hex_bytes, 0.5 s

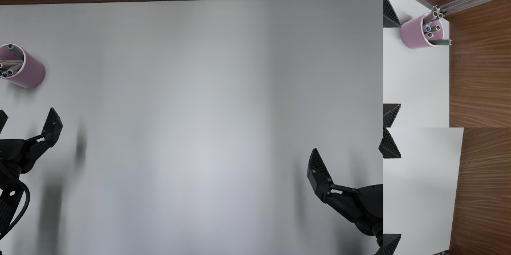R 236 498 62, -9 59 80, 99 -4 14, 108. L -394 583 154, -5 47 88, 100 4 4, 108. Camera 719, -6 98 17, 100 6 0

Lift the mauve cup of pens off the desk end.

80080080080080080000079F561A3F95A930747000
